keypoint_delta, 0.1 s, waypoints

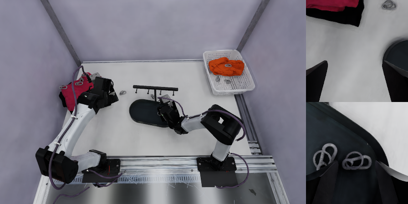R 73 926 493, -16 51 84, 93 -21 31, 55. L -267 749 463, -27 72 64, 90 -5 43, 84. Camera 955, -2 86 52, 100 2 0

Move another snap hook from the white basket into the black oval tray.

R507467491496504496504500500 L500500500
